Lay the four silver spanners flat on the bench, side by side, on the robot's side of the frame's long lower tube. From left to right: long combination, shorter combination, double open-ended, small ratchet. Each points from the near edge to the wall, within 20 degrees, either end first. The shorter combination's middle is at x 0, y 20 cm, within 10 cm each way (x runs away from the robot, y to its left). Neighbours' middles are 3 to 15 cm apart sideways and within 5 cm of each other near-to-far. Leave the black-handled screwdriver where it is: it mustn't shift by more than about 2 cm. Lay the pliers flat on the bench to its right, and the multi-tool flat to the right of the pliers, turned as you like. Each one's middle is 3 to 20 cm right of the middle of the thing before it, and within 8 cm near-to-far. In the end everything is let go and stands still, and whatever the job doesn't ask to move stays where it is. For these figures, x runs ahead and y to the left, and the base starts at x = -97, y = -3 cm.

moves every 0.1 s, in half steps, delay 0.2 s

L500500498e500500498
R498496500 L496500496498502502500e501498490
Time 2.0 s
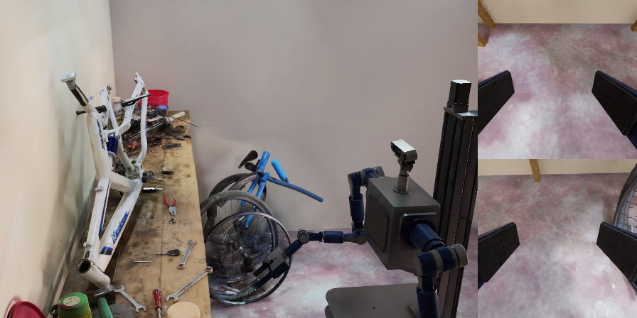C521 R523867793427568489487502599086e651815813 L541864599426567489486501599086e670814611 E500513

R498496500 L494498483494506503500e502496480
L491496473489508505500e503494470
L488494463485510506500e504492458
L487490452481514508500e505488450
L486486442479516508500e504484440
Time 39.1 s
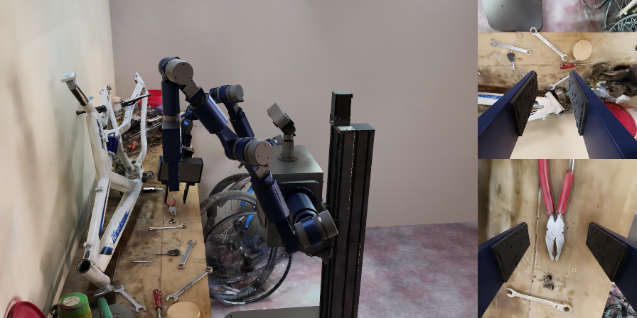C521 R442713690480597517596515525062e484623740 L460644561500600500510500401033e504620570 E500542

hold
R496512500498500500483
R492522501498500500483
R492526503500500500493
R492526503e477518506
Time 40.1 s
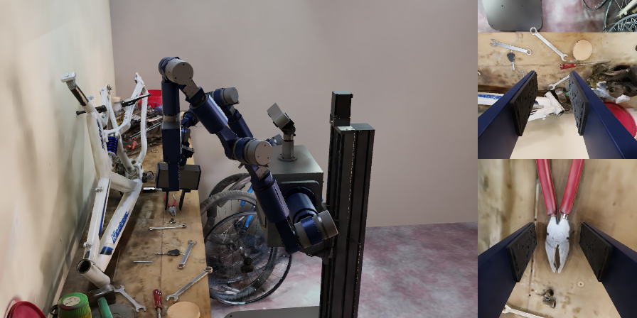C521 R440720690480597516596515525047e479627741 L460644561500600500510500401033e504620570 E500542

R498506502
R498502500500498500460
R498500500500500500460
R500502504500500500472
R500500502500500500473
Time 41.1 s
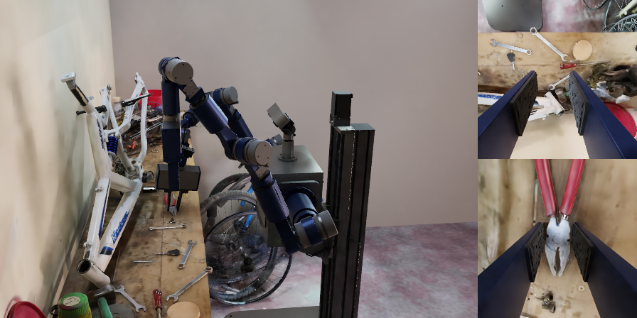C521 R440721691481597515596515525029e479626742 L460644561500600500510500401033e504620570 E500542

R512474505
R513474505
R513474507
R508482505
R502494500
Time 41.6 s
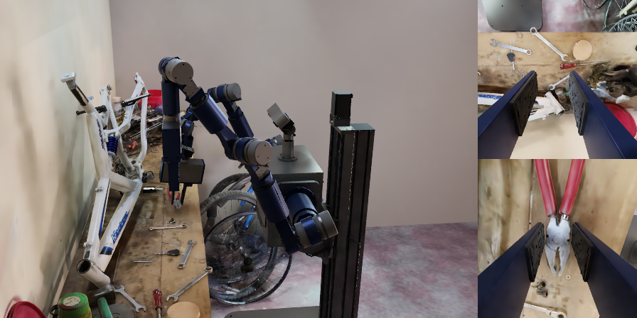C521 R444714693481597516596515526029e482623745 L460644561500600500510500401033e504620570 E500542

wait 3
R498496502e500498502
R493490509500496500490e499498510
R486482519500492500490e498496522
R479472528500490500490e498496536
R474464537500486502490e497494548
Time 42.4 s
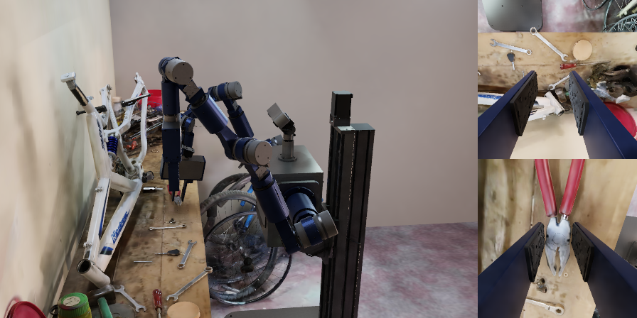C521 R444712694481597515595515528029e483622748 L460644561500600500510500401033e504620570 E500542

R471460547500482502490e498496558
R466456559500480502490e499498568
R465454567500478502490e500500576
R464452577500476502490e501504585
R463454585500474502490e502510591
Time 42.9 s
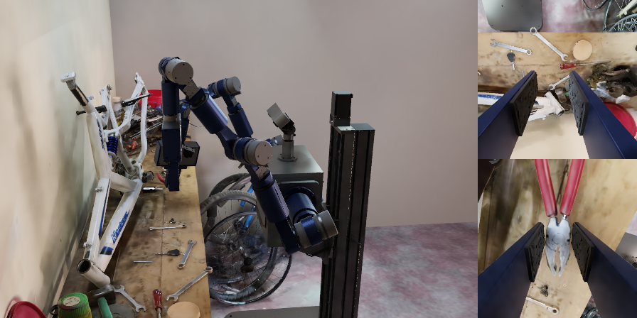C521 R436702707477597512589516543029e482622762 L460644561500600500510500401033e504620570 E500542

R464458593500474502490e504516595
R467462601500474502490e508524597
R472468608502474502490e511530600
R476478608502472502490e514538596
R480486612502472502490e516546598
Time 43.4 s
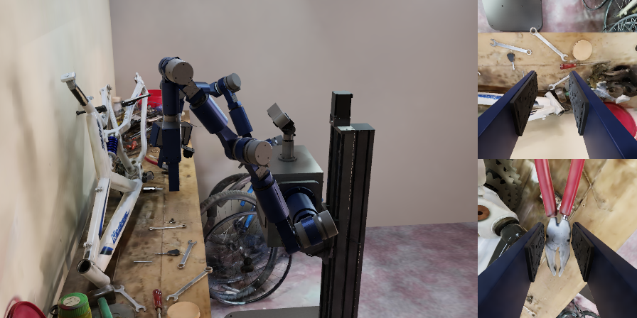C521 R427691731473596506575516565029e483626786 L460644561500600500510500401033e504620570 E500542

R488494613502474500490e518552592
R492502614500474500490e520560591
R496512610500474500490e523566585
R503522605502474500490e522570575
R507528601500474498490e525574569
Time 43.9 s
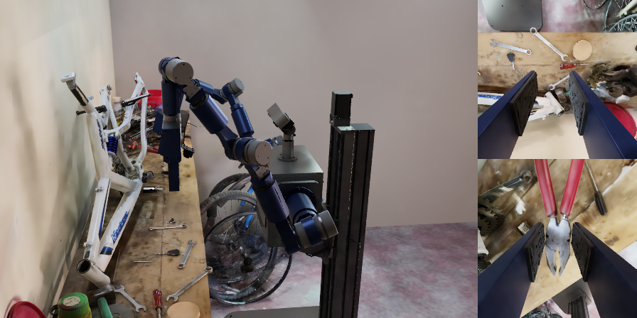C521 R423689761472596501554515583029e488640810 L460644561500600500510500401033e504620570 E500542

R512534592500476498490e526574561
R515540584500478498490e524576553
R516542576498478498490e523576545
R517544564498480498490e524572537
R520544554498480498490e523566531
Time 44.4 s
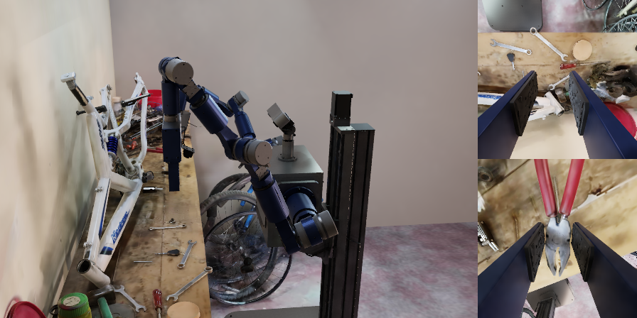C521 R426698786474596495532513594029e494659826 L460644561500600500510500401033e504620570 E500542

R519542546498482498490e520562524
R518538538498486498490e516554518
R517534530496488498490e517546514
R514528524498490500490e513538509
R508518515498492500490e507526507
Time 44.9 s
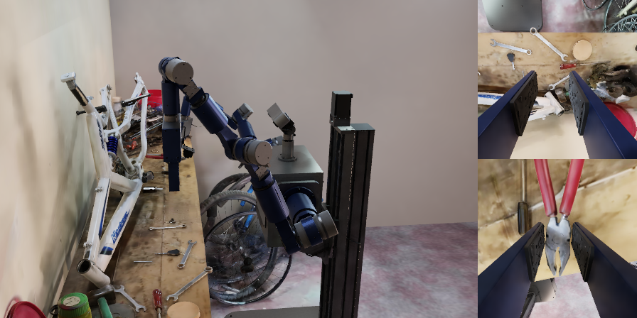C521 R431710800477597490517514598029e499675833 L460644561500600500510500401033e504620570 E500542

R505510507e504514502
R502504502e502504500
hold
hold
hold
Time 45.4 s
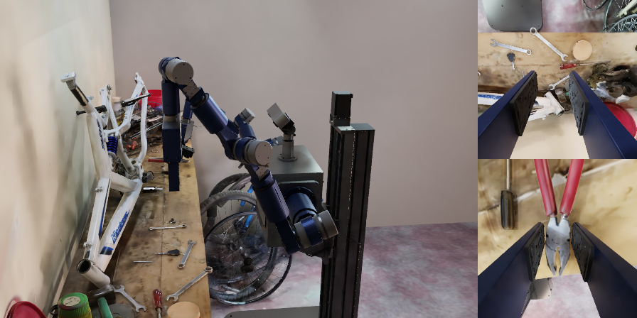C521 R433714802478597487512516598029e501681835 L460644561500600500510500401033e504620570 E500542

hold
R492508499
R484518498
R482520498
R482520498
R482520498502498500490
R486518500
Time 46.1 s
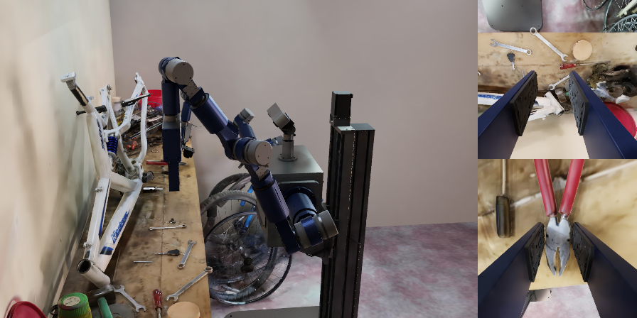C521 R430717802478597487512516598029e501681835 L460644561500600500510500401033e504620570 E500542

R492514499
R498512500
R500508500
R500504500
R500502500500500500514
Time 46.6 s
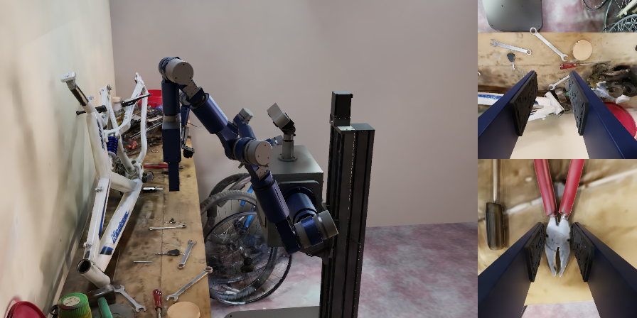C521 R427721802478597488511515598029e500681834 L460644561500600500510500401033e504620570 E500542

R500502500500500500512
R500500500500500500506
hold
hold
hold
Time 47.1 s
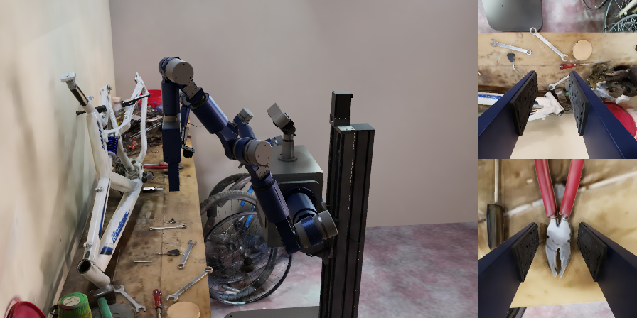C521 R427721802477597488511515598041e500681834 L460644561500600500510500401033e504620570 E500542

hold
R504488502
R506476503
R506472503
R506472503e506480501
R504482502e506484501
R504482502500500502513
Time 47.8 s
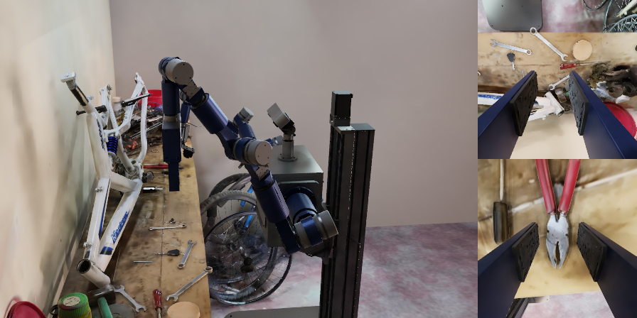C521 R428717802478597487511515598041e500680834 L460644561500600500510500401033e504620570 E500542

R506476503500500500513
R504482502
R500492500
hold
hold
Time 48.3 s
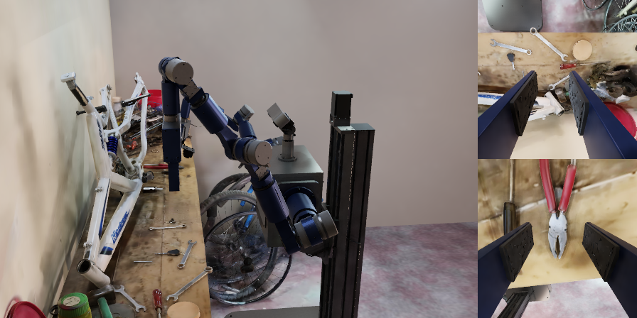C521 R429713803478597487511515598054e501677834 L460644561500600500510500401033e504620570 E500542

hold
R496496498502502502500e500498500
R483488488505504509500e496486498
R467476472512506515500e491468491
R455464455518506520500e486450484
R449460436519504526500e480438478
